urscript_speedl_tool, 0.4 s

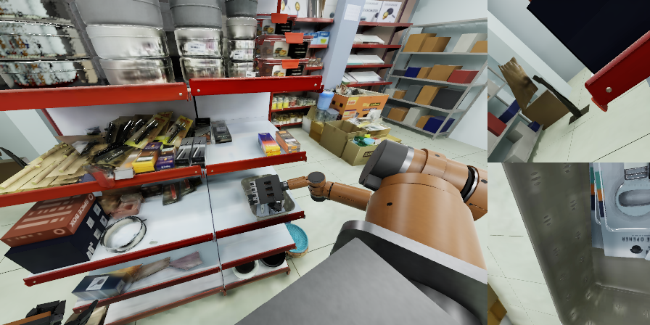R 110 701 644, 20 85 48, 87 8 -49, 67, tips -96 -70 152, -115 -139 154, -91 -159 152, -37 -90 42, -19 -109 35. L -715 770 174, -70 38 60, 68 10 73, 151, tips -95 46 167, -183 208 114, -159 232 111, -37 91 42, -19 109 34. Base. Head -29 34. Camera 426, 0 56 83, 100 0 0

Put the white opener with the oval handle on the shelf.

speedl(in_tool([-0.002, 0.000, 0.003, 0.00, -0.01, 0.00]), a=5) # right
rq_move(170) # right
set_thumb([0.005, -0.005, -0.005]) # right
set_index([0.013, 0.020, -0.013]) # right
set_middle([0.034, 0.045, -0.004]) # right
set_ring([0.000, 0.000, 0.000]) # right
set_little([0.000, 0.000, 0.000]) # right
speedl(in_tool([0.000, 0.000, 0.000, 0.00, 0.00, 0.00]), a=5) # left
rq_move(0) # left
set_thumb([0.000, 0.000, 0.000]) # left
set_index([0.000, 0.000, 0.000]) # left
set_middle([0.000, 0.000, 0.000]) # left
set_ring([0.000, 0.000, 0.000]) # left
set_little([0.000, 0.000, 0.000]) # left
set_base([0.000, 0.000, 0.000])
set_head([0.00, 0.00])
